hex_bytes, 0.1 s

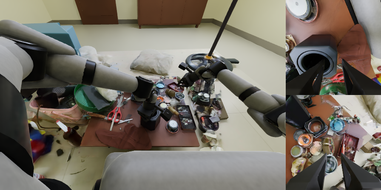R 249 462 560, -50 78 36, 60 2 80, 33. L 29 478 307, -2 100 -4, -56 -5 -83, 41. Base. Camera 578, 0 72 70, 100 -1 0

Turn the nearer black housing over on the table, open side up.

83879C76E84A85D7A69DF7FA7F980980A7FC7F6FFF800800800
